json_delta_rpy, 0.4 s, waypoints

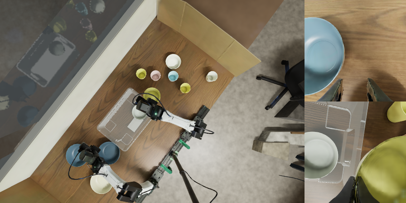R 385 -189 202, 39 -12 -91, 12 -98 18, 4. L 517 314 139, 59 13 -80, 1 -99 -16, 29. Camera 307 -146 1443, 5 -6 -100, -79 -61 0

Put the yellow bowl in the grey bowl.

{"right": {"position": {"x": 10.1, "y": 68.8, "z": 10.3}, "rotation": {"roll": -1.5, "pitch": -2.2, "yaw": -6.2}, "grip": 0.00}, "left": {"position": {"x": 40.4, "y": 20.2, "z": -9.7}, "rotation": {"roll": 3.1, "pitch": 5.7, "yaw": 2.3}, "grip": 0.31}}
